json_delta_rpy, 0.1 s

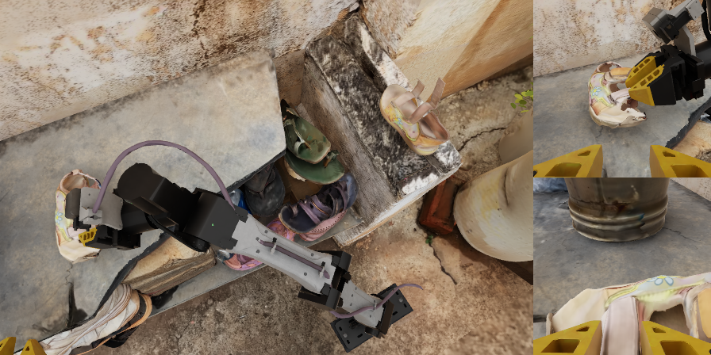R 414 205 77, 34 90 -26, 93 -36 -1, 20. L 270 317 140, 83 -55 -11, -55 -84 -2, 25. Camera 147 -12 650, 32 -16 -93, -48 -87 -2

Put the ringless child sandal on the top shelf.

{"right": {"position": {"x": -0.1, "y": -0.1, "z": 0.5}, "grip": 0.08}, "left": {"grip": 0.26}}
